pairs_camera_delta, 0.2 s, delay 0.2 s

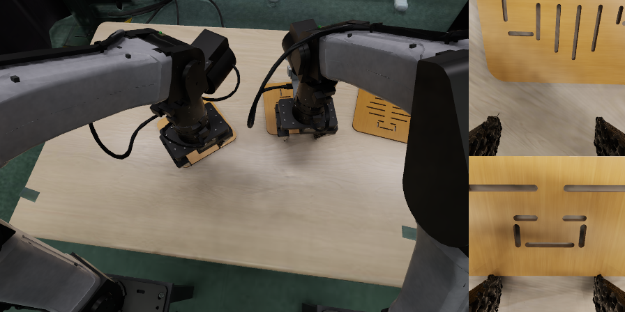R 141 -46 602, 5 41 91, 100 -5 -3, 65. L -62 -9 550, 6 41 91, 84 -52 18, 67. Camera 547, -5 -42 -91

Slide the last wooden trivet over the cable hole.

R: position x=-2 y=-22 z=+15 rotation rx=-0.5 ry=+0.9 rz=+0.9 grip=-1 | L: position x=+0 y=+0 z=+0 rotation rx=-0.1 ry=-0.1 rz=+0.0 grip=-1
